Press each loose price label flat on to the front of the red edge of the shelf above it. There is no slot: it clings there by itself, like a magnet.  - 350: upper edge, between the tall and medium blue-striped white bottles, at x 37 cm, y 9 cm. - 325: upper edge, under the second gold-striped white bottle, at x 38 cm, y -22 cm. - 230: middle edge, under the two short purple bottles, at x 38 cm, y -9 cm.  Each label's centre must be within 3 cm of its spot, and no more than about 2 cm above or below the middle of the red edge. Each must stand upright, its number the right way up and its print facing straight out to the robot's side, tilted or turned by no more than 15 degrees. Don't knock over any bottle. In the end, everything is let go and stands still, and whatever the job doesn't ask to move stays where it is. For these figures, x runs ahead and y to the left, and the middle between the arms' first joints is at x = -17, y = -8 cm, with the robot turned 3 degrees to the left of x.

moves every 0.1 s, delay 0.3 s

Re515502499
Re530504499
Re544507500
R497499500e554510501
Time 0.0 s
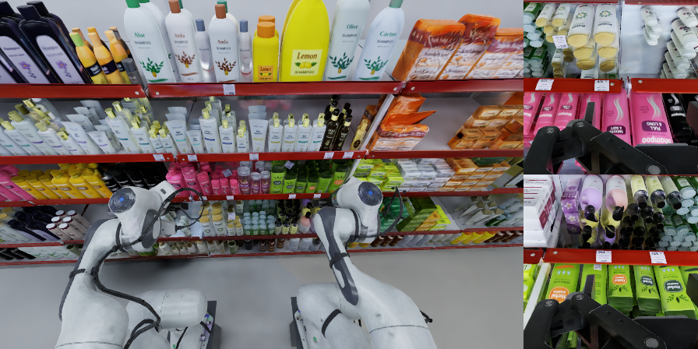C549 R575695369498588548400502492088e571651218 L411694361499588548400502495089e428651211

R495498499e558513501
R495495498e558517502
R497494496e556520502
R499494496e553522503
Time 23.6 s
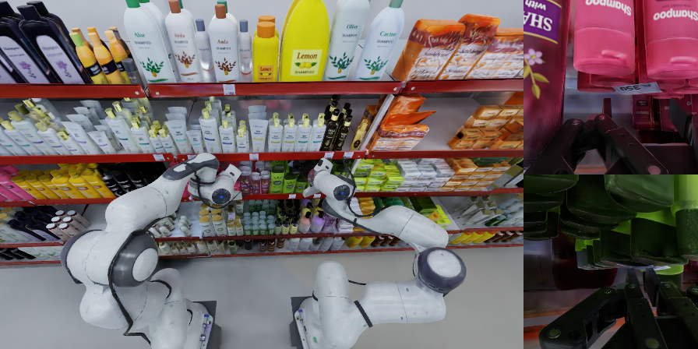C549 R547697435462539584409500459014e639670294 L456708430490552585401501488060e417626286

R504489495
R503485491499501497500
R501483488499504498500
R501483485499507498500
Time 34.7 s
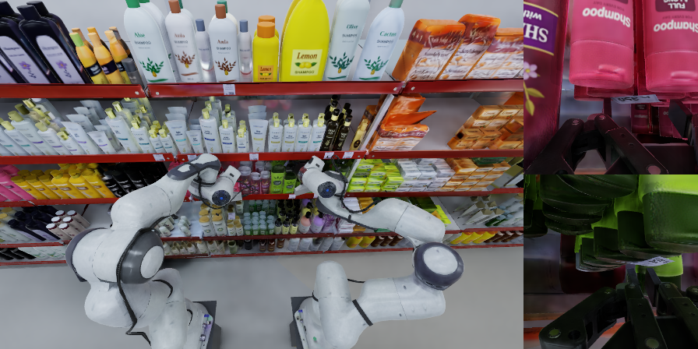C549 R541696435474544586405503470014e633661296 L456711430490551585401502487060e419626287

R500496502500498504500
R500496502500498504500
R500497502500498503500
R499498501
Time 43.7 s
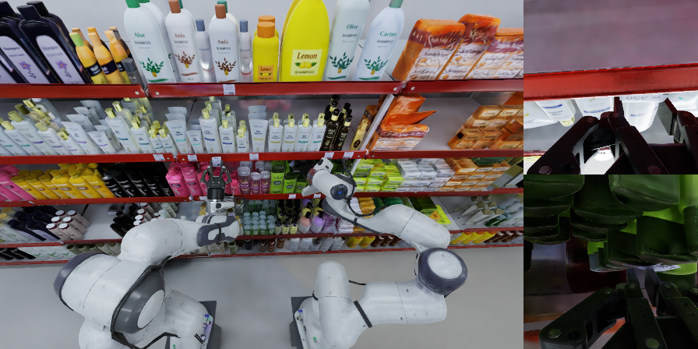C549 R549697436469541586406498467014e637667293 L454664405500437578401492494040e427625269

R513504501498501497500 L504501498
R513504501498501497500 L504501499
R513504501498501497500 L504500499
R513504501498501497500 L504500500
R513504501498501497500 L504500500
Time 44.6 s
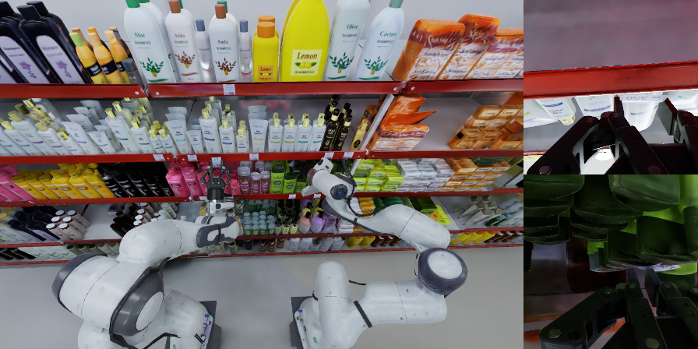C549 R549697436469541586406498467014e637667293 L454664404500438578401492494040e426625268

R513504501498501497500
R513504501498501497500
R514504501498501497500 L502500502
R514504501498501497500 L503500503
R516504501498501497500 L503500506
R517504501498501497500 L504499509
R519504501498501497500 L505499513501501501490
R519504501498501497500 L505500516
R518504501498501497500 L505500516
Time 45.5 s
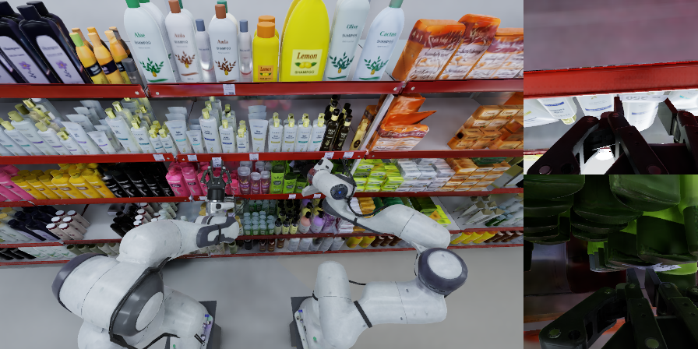C549 R549697436469541586406498467014e637667293 L454664404500438578401492494040e426625268

R518504501498501497500 L505503518
R518504501498501497500 L506505519
R518504501498501497500 L506506520
R519504501499501497500 L506507521
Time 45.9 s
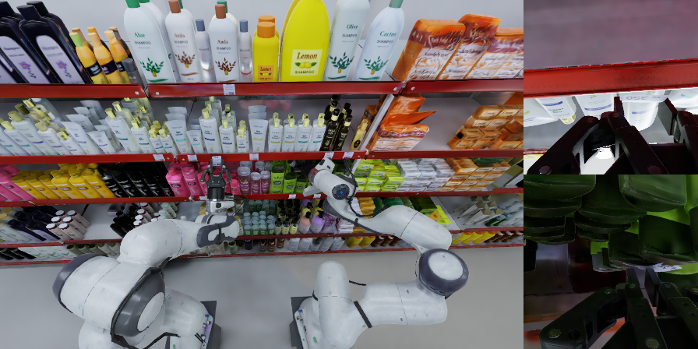C549 R551697436469541586406498467014e638667292 L454662405500437578401491494040e427625268

R518503501499501497500 L506507520
R517503501499501497500 L506507519
R516503501498501497500 L505506517
R514503501498501497500 L505506515
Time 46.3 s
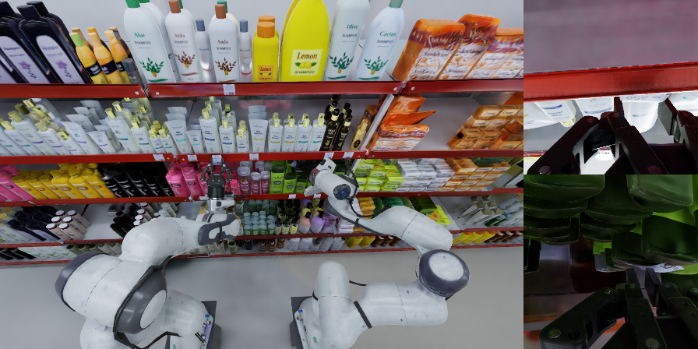C549 R552697435469541586406498467014e638667291 L454662406500437578401491493040e428625269

R513503501498501497500 L505506514
R513503501499501496500 L505506514
R513503501499501496500 L505506513
R513503501499501497500 L505506513
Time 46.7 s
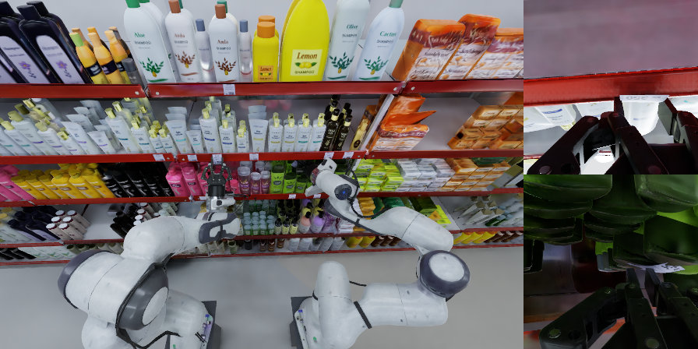C549 R553697435469541586406498467014e638667291 L454662408500437578401491493040e428625270

R513503501498501497500 L505506510
R513503501498501497500 L505505507
R513503501498501497500 L505505507
R513503501499501497500 L505505506
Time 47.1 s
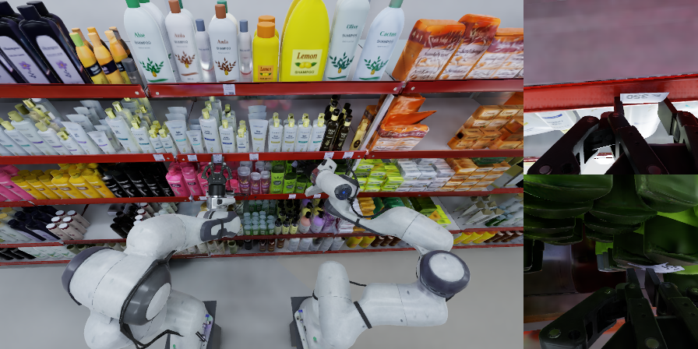C549 R553697435469541586406498467014e638667291 L454662409500437577401491493040e429625272

R513503501499501497500 L505505506
R513503501499501497500 L505505506
R512503501499501497500 L502503506
R512503501499501497500 L500500505
R510503502499501497500 L500500505
R509503502499501497500 L500500505
R508503502499501497500 L500500505500502500521
R506503502499501497500 L500500505500502500521
R505503502499501497500 L500500502500502500521
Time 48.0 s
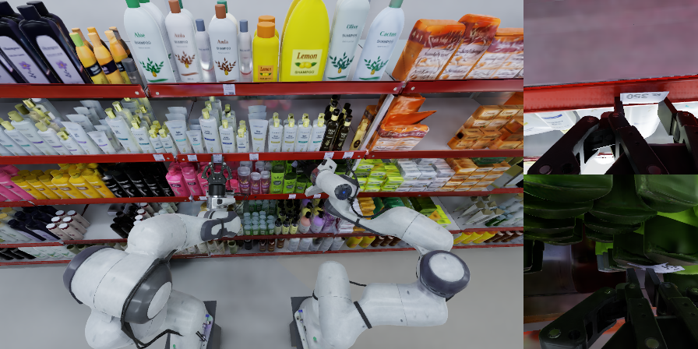C549 R553697435469541585406498467014e638667291 L454662409500436577401491493040e429625272

R503503502499501497500 L501501498500502500510
R502503502499501497500 L503504487497502501500
R501503502499501497500 L503507478495502501500
R500503502499501497500 L502516469489501501500
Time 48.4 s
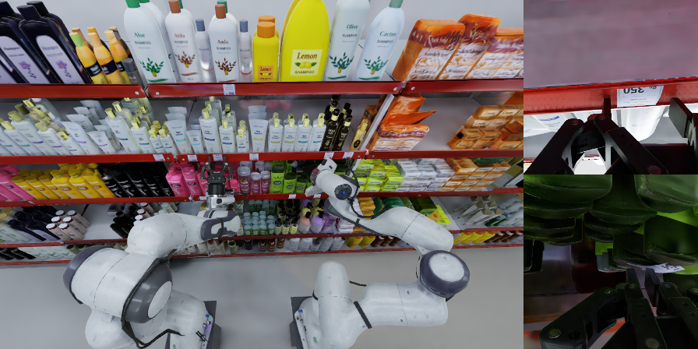C549 R553697435469541585406498467014e638667291 L453662410500437577401492493061e429625272

R500503502499502497500 L501520460484499500500
R500503503499502497500 L496522458482494498500
R501503503499502497500 L488522459481487495500
R501503503499502497500 L474525466480480491500
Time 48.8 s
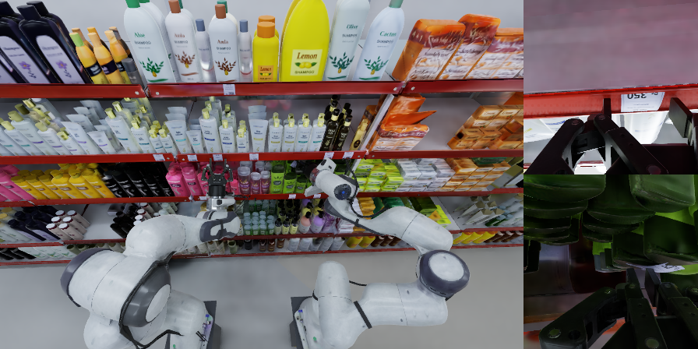C549 R552697435468541585406498466014e638667291 L454665410501441580401491494061e429625271

R501503503499503497500 L460531475479473487500
R501503503499503497500 L456535481478470485500e477506480
R500503503499503497500 L456540484477469484500e481504489
R500503503499503497500 L457543485475469483500
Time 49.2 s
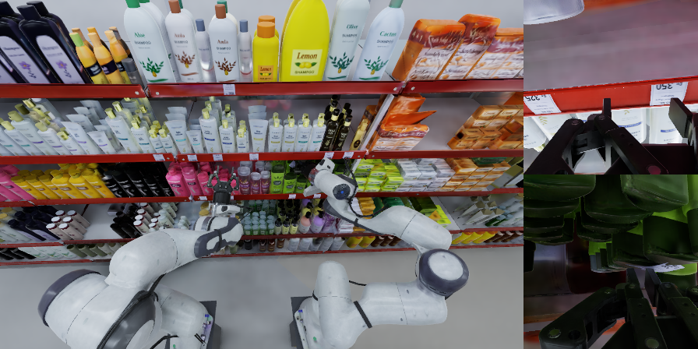C549 R550697435468542585406498465014e638667292 L463672403505457590401484498061e425626258

R500503502499503497500 L458544487474469483500
R500503502499502497500 L461548487473470483500
R500503502499502498500 L465553486472471482500
R500503502499502498500 L471563485470475482500
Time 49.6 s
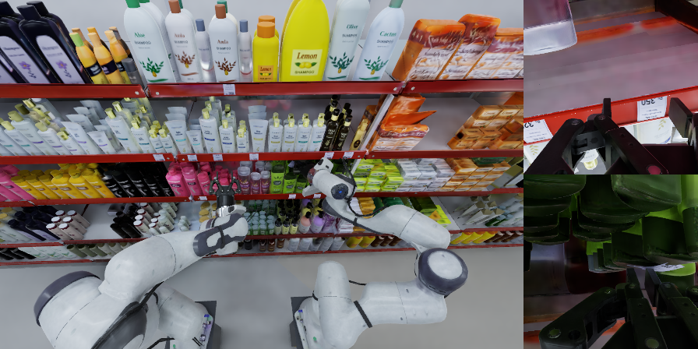C549 R549697435468542585406499466014e637667293 L460679401486473595403487482061e422626256

R501503502499503498500 L477571484469478481500
R502502502499503498500 L479563485475481483500
R502502502499503498500 L482566484474482483500
R501502502499503497500 L485570483473483482500
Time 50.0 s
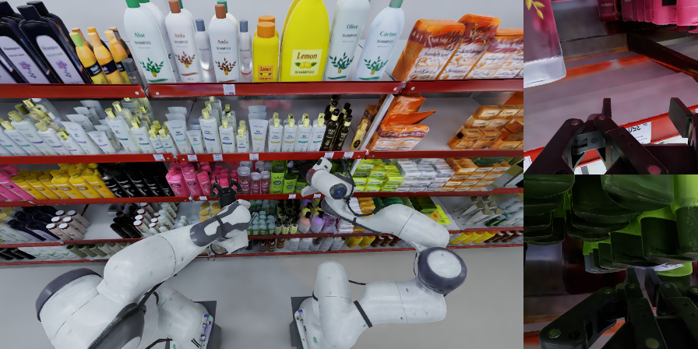C549 R548697435468542585406499465014e637667293 L458687400470493595405489470061e422626256

R502502502499502497500 L485565482475483483500
R501502502499502498500 L488566481474483483500
R501502502499502498500 L490569479472483482500
R502502502499503498500 L491563478475484483500
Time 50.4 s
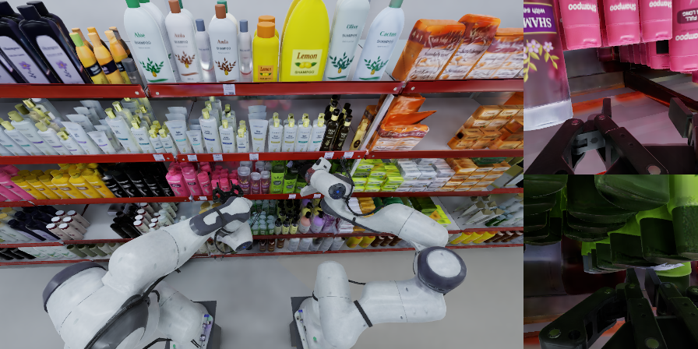C549 R547697435468542585406499466014e637667294 L458697401466509594406490467061e423626260

R501502502499503498500 L493564478474484483500
R501502502499503498500 L495567477472483482500
R501502502499502498500 L496560476475484483500
R501502502499502498500 L498562477474484483500
